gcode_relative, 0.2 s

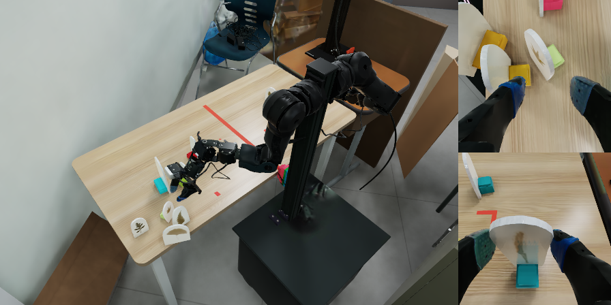R 244 -393 130, 91 -3 -42, -3 -100 1, 47. L 195 433 101, 2 69 -73, 99 -8 -6, 42. Camera -435 716 1048, 52 -43 -74, -64 -77 0

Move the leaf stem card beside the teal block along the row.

T1 G91 G1 X0.0 Y-0.3 Z0.4 A0.0 B0.1 C-0.2 S35.8
T2 G91 G1 X0.0 Y0.0 Z0.0 A0.0 B0.0 C0.0 S40.5
